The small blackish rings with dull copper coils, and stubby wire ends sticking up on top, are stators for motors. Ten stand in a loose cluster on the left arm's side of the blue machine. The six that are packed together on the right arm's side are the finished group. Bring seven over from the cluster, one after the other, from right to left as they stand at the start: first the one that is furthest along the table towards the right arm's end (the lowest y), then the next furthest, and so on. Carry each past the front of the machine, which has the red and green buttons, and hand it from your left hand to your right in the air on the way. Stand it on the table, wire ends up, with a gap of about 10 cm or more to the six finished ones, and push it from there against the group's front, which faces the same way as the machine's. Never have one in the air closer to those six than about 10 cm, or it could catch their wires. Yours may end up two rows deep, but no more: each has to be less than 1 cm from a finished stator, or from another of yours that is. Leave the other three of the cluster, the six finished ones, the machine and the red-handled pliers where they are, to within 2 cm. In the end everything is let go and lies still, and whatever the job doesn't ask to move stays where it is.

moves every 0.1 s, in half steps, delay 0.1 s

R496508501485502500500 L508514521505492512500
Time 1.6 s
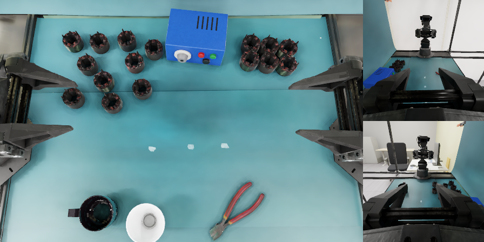C574 R542596282400496501501498600064 L459596285600498501501498400065

R491514501473504498500 L514524542511486526500
R487520500463506497500 L520530558512482535500
R488524498461506497500 L522528565514480536500
R486528498459508496500 L523528563514482538500
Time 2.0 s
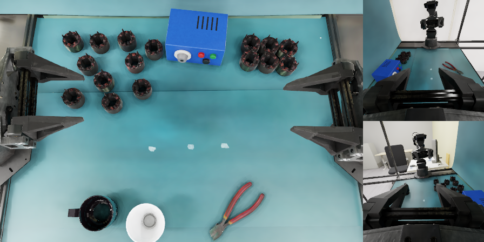C574 R540599283400498505505512599064 L461602291599514508508503400065

R485528500460510494500 L523528561513484540500
R484530497462512493500 L523526561511486539500
R484532499465512491500 L523524563509488538500
R482534499468516488500 L522522565505490539500
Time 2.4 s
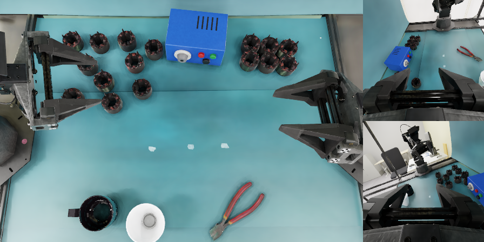C574 R538605284401504513513535593064 L465609301591537519514514402065

R481530501471518487500 L523524563502490540500
R478526497472520487500 L523524563499490539500
R475524499475524486500 L523524561500494540500
R475526499480526483500 L522522565499496539500
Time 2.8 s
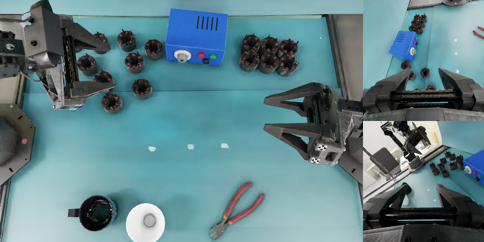C574 R535613285404517524529548583064 L468616312576560524515520403065

R474528496482526482500 L521520567499496539500
R474530496489528482500 L521524567497496539500
R474530496493528481500 L521522567495498538500
R474530496498528480500 L523524568493500538500
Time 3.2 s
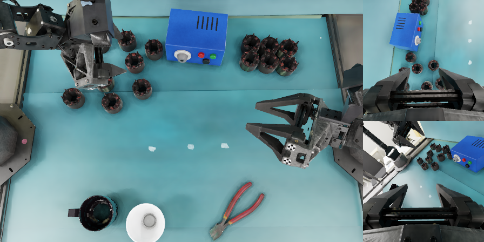C574 R531621286415533541553548570064 L472625324554581523509521403065

R473532498499528481500 L522522572490502539500
R474530496503526482500 L522522572489504536500
R473530494507526483500 L523524574489504536500
R480514492507516492500 L516508551492502520500
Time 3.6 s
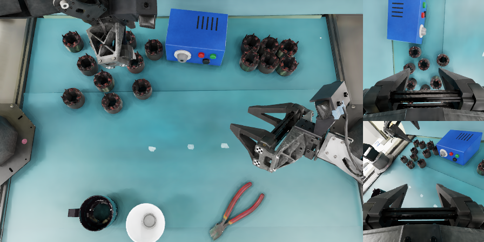C574 R528628287428542555569539561064 L476632334534593517502517401065

R479514494509514490500 L515510548492504520500
R475520494512516489500 L520514556489506524500
R480514492509512492500 L513510546490504518500
R478514491512514493500 L511514541490506518500
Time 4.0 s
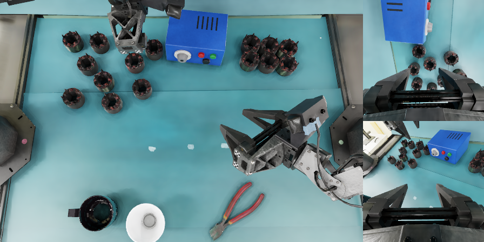C574 R525635288441545567580527553064 L478639344515599508496508400065

R473520492517516491500 L513522540487510523500
R471528493522518488500 L512536535487508521500
R470528495524520491500 L510536530492506514500
R478514491516512495500 L506512521
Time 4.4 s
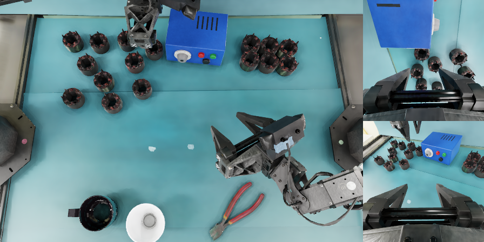C574 R522642289454540579589513545064 L480649348501600499491499400065

R480510492515508498500 L504508514
R478508491515508498500 L505508512
R477510493515508498500 L503512511
R482502490510504501500 L500504508
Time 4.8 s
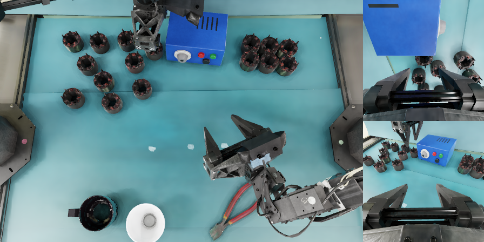C574 R520647290462533586592504539064 L481655349500600498490498401065

R482500490508504502500 L498496508
R482498490508504502500 L498494506
R484500491508504502500 L498492506
R483496493510504503500 L498492506
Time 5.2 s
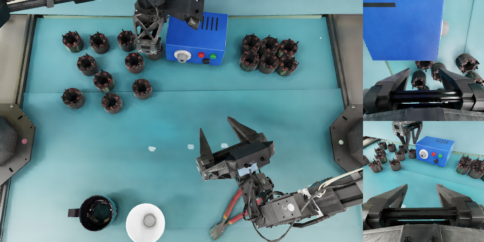C574 R518649290466529589593500536064 L481657349500600498490498401065

R483496493507502504500 L496488507
R483496493507502504500 L498490508
R485494493505502504500 L498488506
R487488494503500505500 L498484508
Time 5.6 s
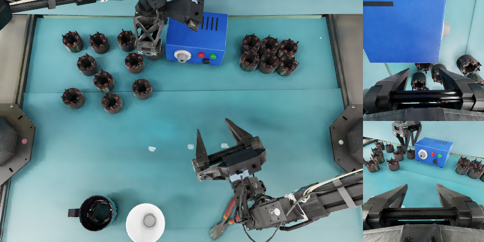C574 R517652290469525592594496533064 L481659349500600499490498401065

R490484493500498506500 L498480506
R489482495498498506500 L498480506
R489480495498498508500 L498480506
R490482493498498508500 L498478508
R492482493498498506500 L500478506
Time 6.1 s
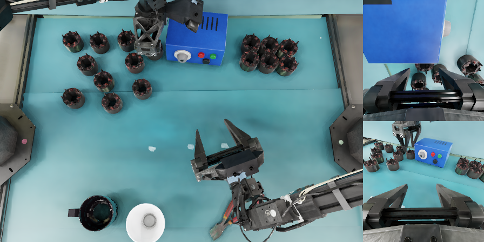C574 R517652290470524592594495532064 L481659350500600498490498401065

R491482495498498506500 L501480504
R495484496 L502484501
R495488496 L502488499
R497492497 L502494501
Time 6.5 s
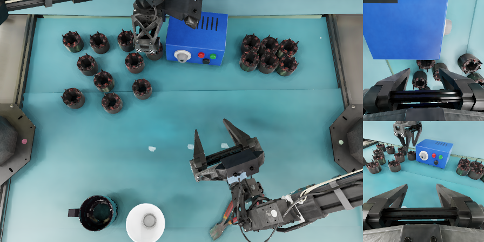C574 R516651290469524592594497533064 L481657350501600499490499400065

R499496498
hold
hold
hold
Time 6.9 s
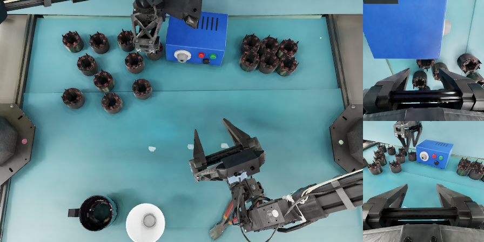C574 R516650289468524592594498533064 L481657350501600499490499401065

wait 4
L503508497
L507516490
L507526490
L503534490
L501542490
L500550487
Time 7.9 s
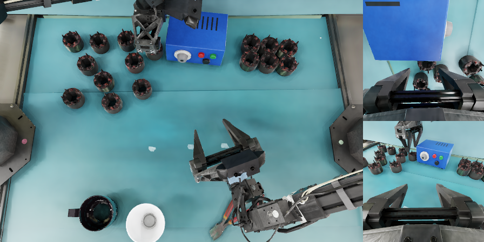C574 R516650289468524592594498533064 L481658351503600501490501401065

L500546487496500505500
L500540487496500505500
L500532487
L500528487
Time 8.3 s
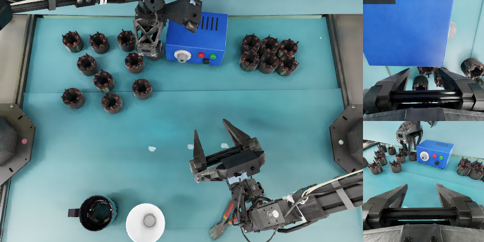C574 R516650289468524592594498533064 L481662351503600501490501400065

L498526487
L500524487
L500522485
L497522489
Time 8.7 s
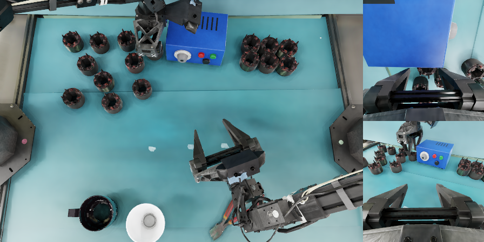C574 R516650289468524592594498533064 L481663351503600500490501400065

L502516488497500503460
L502510492498500501460
L499504498500500500470
L498504499500500500475
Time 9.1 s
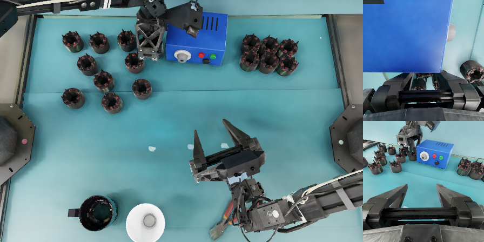C574 R516650289468524592594498533064 L482665349502600499490499400045

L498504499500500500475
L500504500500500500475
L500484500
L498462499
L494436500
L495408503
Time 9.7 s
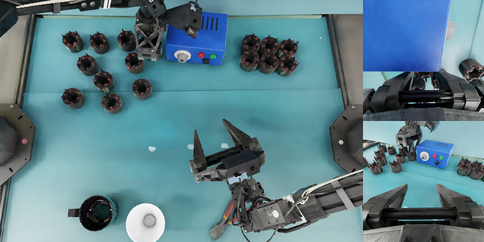C574 R516650289468524592594498533064 L480664349499600497490497400046

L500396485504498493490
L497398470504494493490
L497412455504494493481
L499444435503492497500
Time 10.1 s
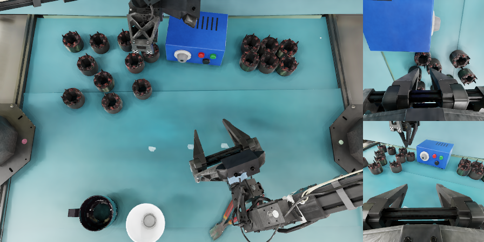C574 R516650289468524592594498533064 L479649344500600498494498400021

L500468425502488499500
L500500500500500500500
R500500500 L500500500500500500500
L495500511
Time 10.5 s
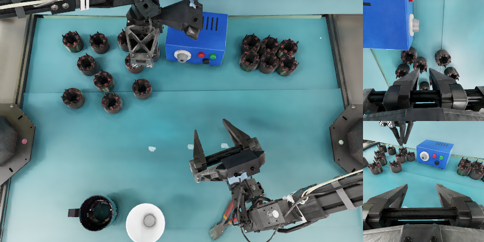C574 R516650289468524592594498533064 L479648337500600498496498400021

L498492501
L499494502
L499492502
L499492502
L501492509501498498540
